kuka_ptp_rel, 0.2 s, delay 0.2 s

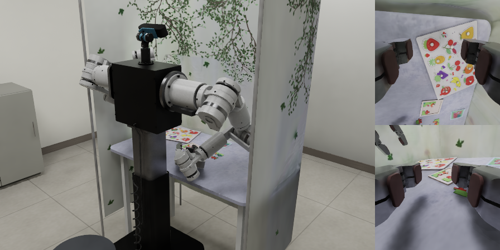R joints -49 97 108 102 128 113 131, 350 55 51, 72 68 -11, 66 -73 -20, 68. L joints 31 108 66 107 -136 135 -49, 442 434 117, 26 0 -97, 96 -3 26, 102. Camera -1083 -1141 869, 72 60 -34, 64 -77 0

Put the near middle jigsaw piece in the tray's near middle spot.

R: PTP_REL {A1 7.13, A2 -0.44, A3 -10.42, A4 -4.13, A5 -4.55, A6 -2.22, A7 10.35}
R: GRIP(67.7)
